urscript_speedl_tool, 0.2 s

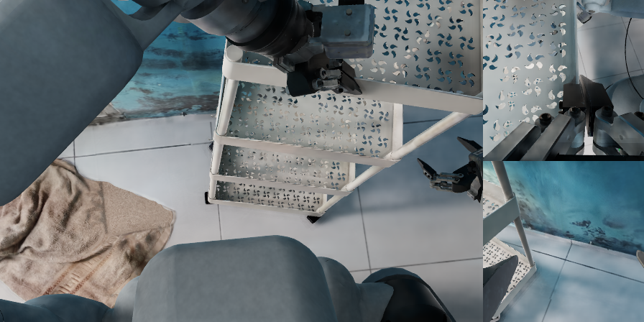R 418 1030 253, -38 59 71, 89 3 46, 101. L 131 536 200, 64 76 -11, -11 -4 -99, 2. Camera 1395, 0 98 21, 100 0 0

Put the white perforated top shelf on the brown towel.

speedl(in_tool([0.000, 0.000, 0.000, 0.00, 0.00, 0.00]), a=5) # right
rq_move(0) # right
speedl(in_tool([0.008, 0.015, -0.102, 0.00, 0.00, 0.00]), a=5) # left
rq_move(255) # left
